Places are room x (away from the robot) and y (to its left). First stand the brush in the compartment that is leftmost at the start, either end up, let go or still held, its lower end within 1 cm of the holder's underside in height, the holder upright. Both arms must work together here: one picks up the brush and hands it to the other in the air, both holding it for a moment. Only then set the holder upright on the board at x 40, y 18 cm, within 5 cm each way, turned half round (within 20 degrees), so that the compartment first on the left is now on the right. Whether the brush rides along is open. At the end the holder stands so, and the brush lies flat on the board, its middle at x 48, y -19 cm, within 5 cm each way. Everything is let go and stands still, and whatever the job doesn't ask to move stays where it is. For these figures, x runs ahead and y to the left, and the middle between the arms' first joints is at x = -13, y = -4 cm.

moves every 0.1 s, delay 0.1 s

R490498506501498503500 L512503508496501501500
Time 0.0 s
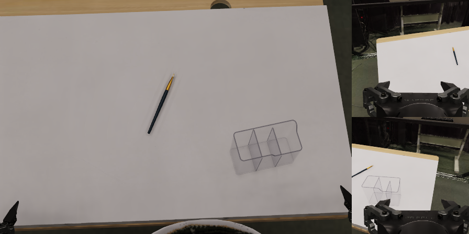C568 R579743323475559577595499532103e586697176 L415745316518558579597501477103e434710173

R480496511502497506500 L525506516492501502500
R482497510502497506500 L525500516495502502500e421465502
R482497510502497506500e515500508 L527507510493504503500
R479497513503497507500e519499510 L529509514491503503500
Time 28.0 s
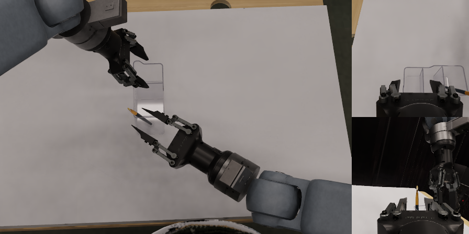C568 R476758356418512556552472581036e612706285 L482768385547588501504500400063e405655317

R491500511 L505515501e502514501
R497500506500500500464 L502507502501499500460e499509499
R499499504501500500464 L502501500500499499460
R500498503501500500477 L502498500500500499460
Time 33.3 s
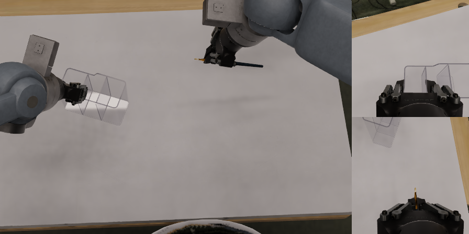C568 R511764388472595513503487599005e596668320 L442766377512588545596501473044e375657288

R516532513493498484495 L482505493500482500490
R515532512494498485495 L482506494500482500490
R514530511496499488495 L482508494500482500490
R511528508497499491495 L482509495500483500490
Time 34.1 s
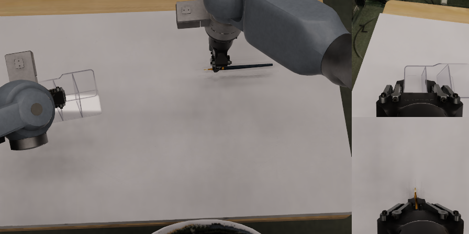C568 R518785393499600500495500600005e570672329 L428771372490588546598500520044e374663287

R502507501500500499530 L498505500500499500520
R501504500500500499530 L499503499500500500520
R501502500500500500524 L499502499500500500517
R501502500500500500507 L500502499500500500505
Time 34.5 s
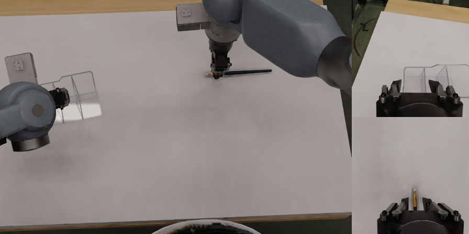C568 R518787394500600500495500600031e569673329 L428772372490588546598500522060e374664287

R501502499 L500502499
R501502499 L500502499
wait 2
R503491500500500500540 L500492497
R505481499500500500540 L501483494
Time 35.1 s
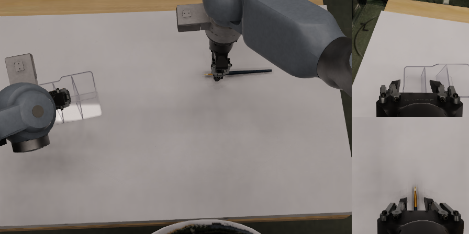C568 R519788393500600500495500600041e570673329 L428773372490588546598500522062e374664286

R510469500500500500540 L503474492
R513465497500500500538 L505470491
R520462496501500500526 L504467488
R524461494500499500513 L504466486
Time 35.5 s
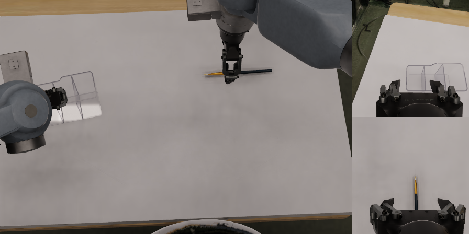C568 R524776393500600500496500600095e577666328 L428763368489588546598500522062e371661282

R527461493 L505464484500500500540e490498481
R527461494 L505462482500501500540e490499480
R525465494 L505467482500501499528
R522468495 L504469484501501499510
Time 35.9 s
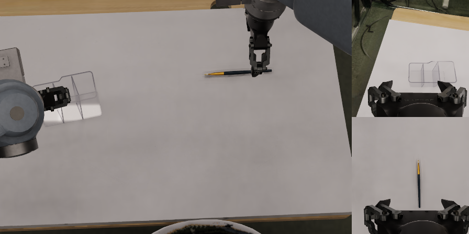C568 R536760390500600500496500600103e589656325 L428749361489589545597501522097e368659275

R512482497e510482494 L503481492
R503494499e502490498 L502493498
hold
hold
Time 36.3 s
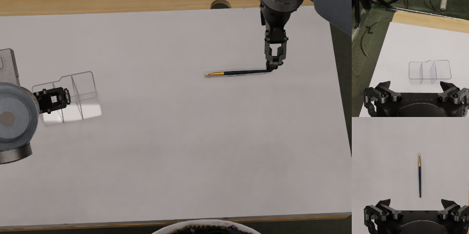C568 R540754389500600500496500600103e593650322 L429743358490588546598500521102e366657271

hold
hold
hold
hold
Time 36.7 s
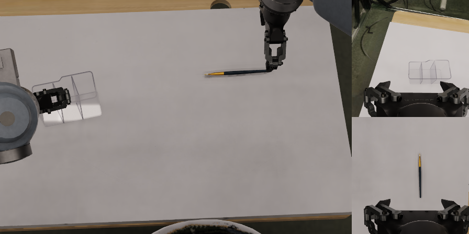C568 R540754389500600500496500600103e593650322 L429743358490588546598500521102e366657271

hold
hold
hold
hold
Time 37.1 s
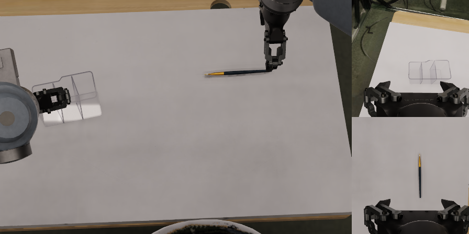C568 R540754389500600500496500600103e593650323 L429743358490588546598500521102e366657271

hold
hold
hold
hold
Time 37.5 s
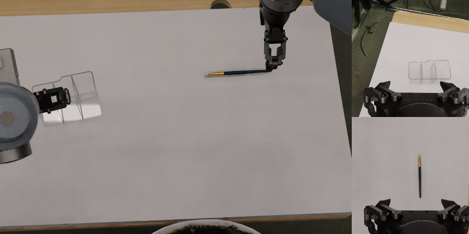C568 R540754389500600500496500600103e593650323 L429743358490588546598500521102e366657271

done
